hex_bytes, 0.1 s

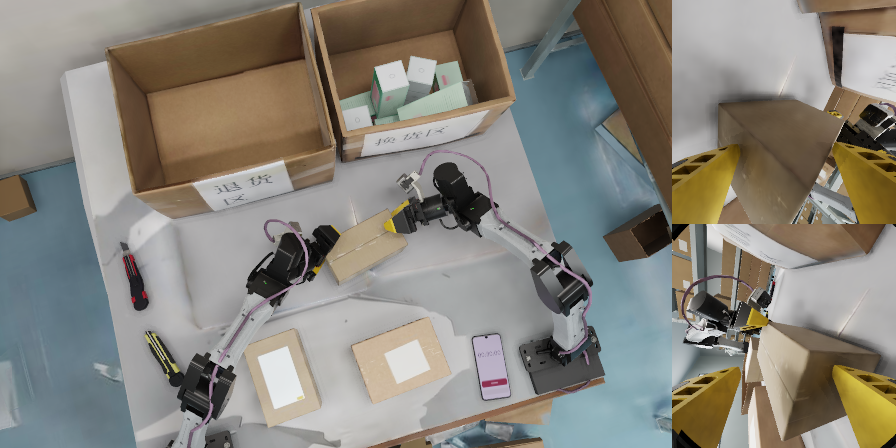R 136 1425 287, -91 35 -22, 23 88 42, 94. L -21 1462 225, 63 64 44, 39 -75 53, 94. Camera 1568, 0 98 19, 100 0 0

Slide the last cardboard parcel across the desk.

7E67BE7FC8308037AF0007DD8077F181681B827000
